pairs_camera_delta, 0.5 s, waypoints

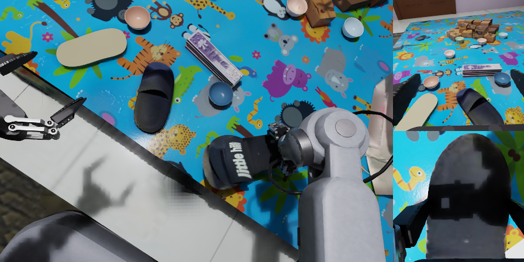R 212 54 651, 1 17 99, 25 95 -16, 87. L -214 -89 375, 58 -63 51, 74 68 0, 100. Camera 931, 16 -19 -97

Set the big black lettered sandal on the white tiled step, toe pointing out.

R: position x=-36 y=+27 z=-57 rotation rx=+7.1 ry=-0.9 rz=-5.4 grip=-40
